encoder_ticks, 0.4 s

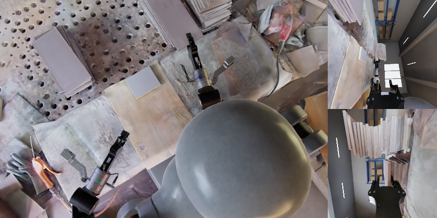R joints -13 18 -27 -107 102 -47 2, 457 -220 143, 97 -24 -3, -3 0 -100, 42. L joints 58 49 -20 -119 -109 44 -38, 243 181 213, 51 -86 0, 0 0 100, 41. Camera 134 84 1100, 13 -8 -99, -50 -87 0
1897,2257,1741,828,3209,1517,2076,42,2703,2601,1817,695,805,2554,1619,41

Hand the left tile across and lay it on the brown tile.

1871,2263,1741,810,3209,1513,2086,43,2703,2601,1817,695,805,2554,1619,42
